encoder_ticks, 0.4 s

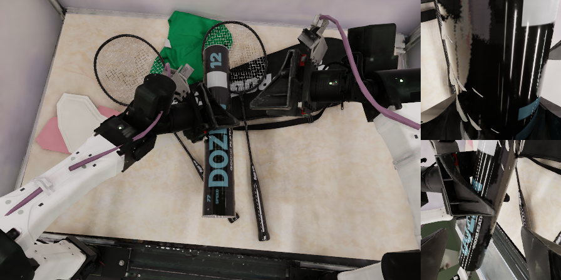R joints 11 106 100 -52 -56 19, 369 -85 263, 12 87 -48, 22 -49 -84, 86. L joints -29 95 64 -2 29 -65, 343 -7 188, 40 -77 -49, 13 -48 87, 62. Camera 149 3 776, 25 3 -97, 10 -99 -1
2175,3257,3191,1457,1416,2266,86,1716,3131,2775,2025,2373,1306,62

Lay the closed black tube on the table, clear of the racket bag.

2212,3317,3169,1580,1386,2472,87,1713,3129,2784,2078,2397,1320,20
